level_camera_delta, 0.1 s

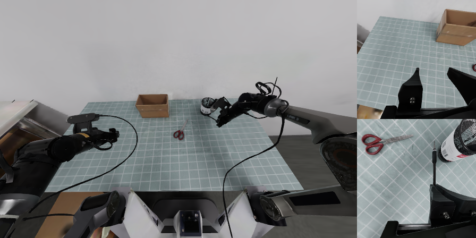R 221 472 347, -19 94 28, 67 -9 74, 5. L -312 388 214, -13 79 60, 98 2 19, 69. Camera 564, -1 79 61, 100 2 0

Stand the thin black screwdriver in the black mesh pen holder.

R501472517510481487495 L500500500500500500501
